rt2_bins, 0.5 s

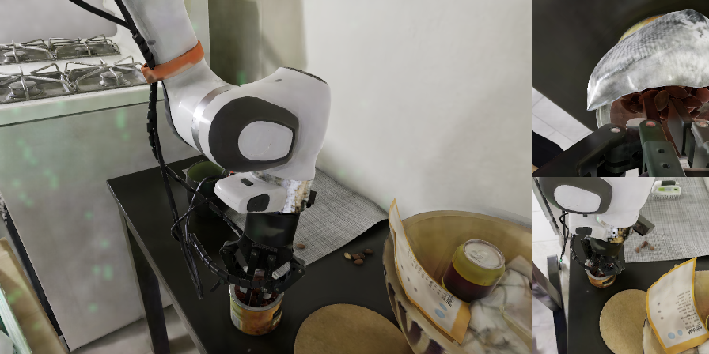R 357 -175 47, -28 -7 -96, 56 -82 -11, 14. Camera 107 -428 500, 61 59 -53, 71 -70 5

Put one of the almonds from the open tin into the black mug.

0 134 130 150 127 128 128 255
